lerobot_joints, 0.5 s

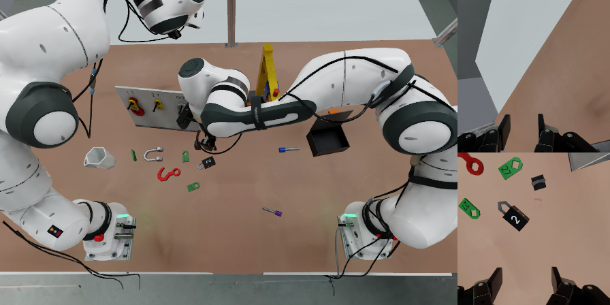R joints 31 38 43 -84 -22 103 10, 275 69 194, -11 -13 -99, 92 -39 -5, 65. L joints -32 25 -1 -84 50 112 -6, 705 284 347, 51 50 -70, -51 -49 -71, 38. Camera -53 19 935, 36 1 -93, -1 -100 -1
{"right_j1.pos": 31.4, "right_j2.pos": 38.4, "right_j3.pos": 43.2, "right_j4.pos": -84.3, "right_j5.pos": -21.9, "right_j6.pos": 103.2, "right_j7.pos": 10.3, "right_grip.pos": 73, "left_j1.pos": -31.7, "left_j2.pos": 25.2, "left_j3.pos": -1.5, "left_j4.pos": -84.3, "left_j5.pos": 50.5, "left_j6.pos": 112.2, "left_j7.pos": -5.9, "left_grip.pos": 42}

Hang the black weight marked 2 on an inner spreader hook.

{"right_j1.pos": 38.6, "right_j2.pos": 48.9, "right_j3.pos": 41.6, "right_j4.pos": -79.1, "right_j5.pos": -32.7, "right_j6.pos": 106.6, "right_j7.pos": -6.0, "right_grip.pos": 73, "left_j1.pos": -31.7, "left_j2.pos": 25.1, "left_j3.pos": -1.5, "left_j4.pos": -84.3, "left_j5.pos": 50.5, "left_j6.pos": 112.2, "left_j7.pos": -5.9, "left_grip.pos": 42}
